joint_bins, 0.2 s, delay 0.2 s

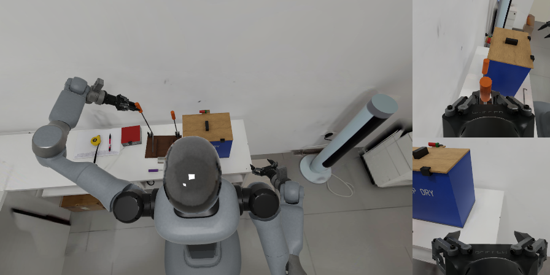R joints -121 73 71 134 20 -33 -38, 291 -334 199, 76 24 -60, 27 -96 -5, 102. L joints 134 32 -78 -58 -72 2 81, 560 312 370, 10 -76 -65, -97 -22 11, 21. Camera -182 -24 1323, 49 -2 -87, -4 -100 0

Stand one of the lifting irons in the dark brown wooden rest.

128 128 128 128 128 128 128 255 131 135 131 138 128 117 132 0
